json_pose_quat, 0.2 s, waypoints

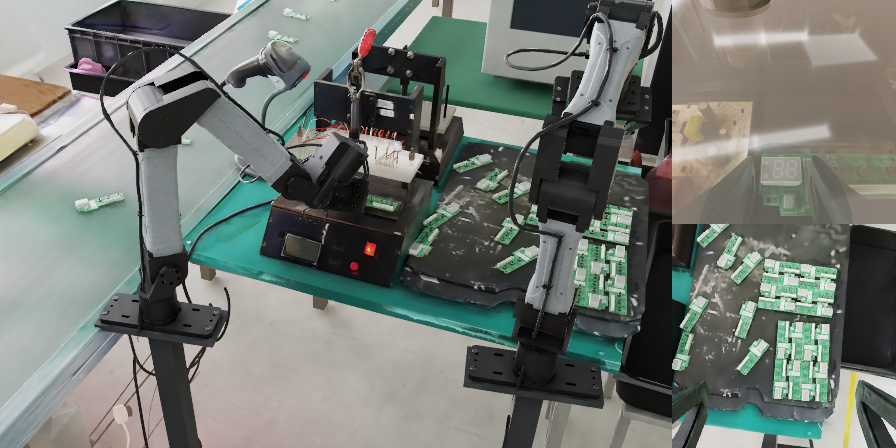R 275 -361 313, 49 -2 -87, -2 -100 1, 98. L 314 39 99, 84 -17 -51, -18 -98 3, 37. Camera -876 -176 883, 80 17 -58, 21 -98 0
{"right": {"position": [0.275, -0.361, 0.313], "rotation": [0.006, 0.967, -0.010, 0.253], "gripper": 0.098}, "left": {"position": [0.314, 0.039, 0.099], "rotation": [0.058, 0.867, -0.071, 0.490], "gripper": 0.037}}

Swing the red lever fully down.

{"left": {"position": [0.312, 0.039, 0.113], "rotation": [0.067, 0.860, -0.058, 0.502], "gripper": 0.038}}
